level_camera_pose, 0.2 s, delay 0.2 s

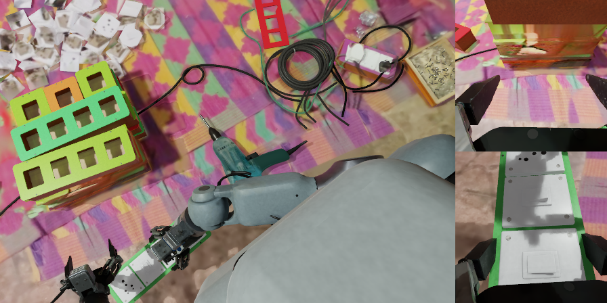R -190 1117 -80, -50 76 -42, -65 -1 76, 90. L -345 991 -48, -34 57 75, 91 1 41, 101. Camera 1216, 0 98 20, 100 0 0
R453779230450576458435499576090 L414748238466557575591501541101

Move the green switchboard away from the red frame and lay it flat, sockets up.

R451792228452577457434500575049
